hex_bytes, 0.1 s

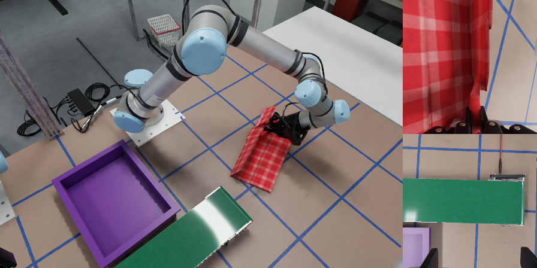R -384 577 76, 8 99 -12, -76 -2 -65, 88. L 271 892 722, -62 71 33, -63 -70 34, 12. Camera 956, 0 79 62, 100 0 0

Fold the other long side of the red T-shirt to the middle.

8008008008008008000008008008008028067F7FFA
